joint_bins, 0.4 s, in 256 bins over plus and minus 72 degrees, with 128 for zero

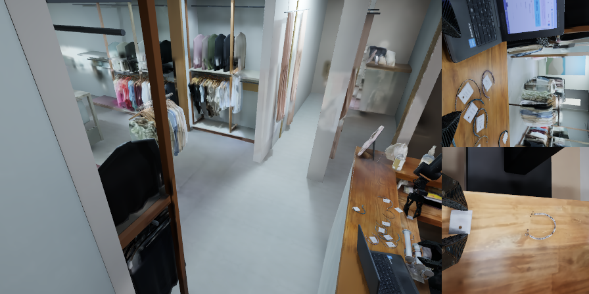R joints 130 -90 -68 -108 -12 -10 23, 152 -332 35, 0 48 -88, 100 -1 0, 35. L joints 73 7 8 -147 9 -5 -4, 266 234 265, 96 -11 -27, -11 -99 1, 95. Camera 736 1423 1361, 40 -76 -51, -88 -47 0

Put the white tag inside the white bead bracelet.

127 120 126 102 124 160 122 76 128 128 128 128 128 128 128 255
